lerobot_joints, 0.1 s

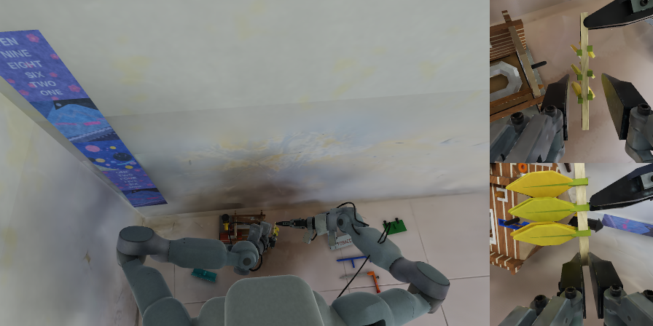R joints -43 34 -27 79 -89 37 44, 372 -121 242, 15 93 -33, -16 35 92, 7. L joints 6 -60 75 -116 -107 2 -56, 330 -91 243, 38 -42 -83, -40 -88 26, 27. Camera 64 36 1572, 41 -3 -91, -8 -100 -1
{"right_j1.pos": -43.1, "right_j2.pos": 33.5, "right_j3.pos": -27.1, "right_j4.pos": 79.3, "right_j5.pos": -89.0, "right_j6.pos": 36.8, "right_j7.pos": 43.5, "right_grip.pos": 7, "left_j1.pos": 5.6, "left_j2.pos": -59.6, "left_j3.pos": 75.4, "left_j4.pos": -115.9, "left_j5.pos": -106.9, "left_j6.pos": 1.9, "left_j7.pos": -55.8, "left_grip.pos": 26}

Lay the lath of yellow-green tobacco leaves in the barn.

{"right_j1.pos": -43.1, "right_j2.pos": 33.5, "right_j3.pos": -27.1, "right_j4.pos": 79.3, "right_j5.pos": -89.0, "right_j6.pos": 36.8, "right_j7.pos": 43.5, "right_grip.pos": 0, "left_j1.pos": 5.9, "left_j2.pos": -60.1, "left_j3.pos": 75.6, "left_j4.pos": -114.7, "left_j5.pos": -106.6, "left_j6.pos": 2.0, "left_j7.pos": -55.1, "left_grip.pos": 27}
